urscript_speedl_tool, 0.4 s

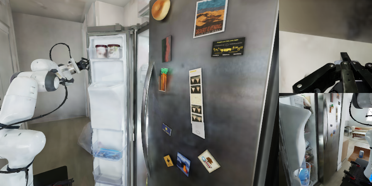R -444 -90 1304, 83 -40 39, 39 91 12, 0. Camera 1416, 0 16 99, 100 -1 0

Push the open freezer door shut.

speedl(in_tool([0.018, 0.020, 0.040, 0.06, 0.07, -0.01]), a=5)
rq_move(255)
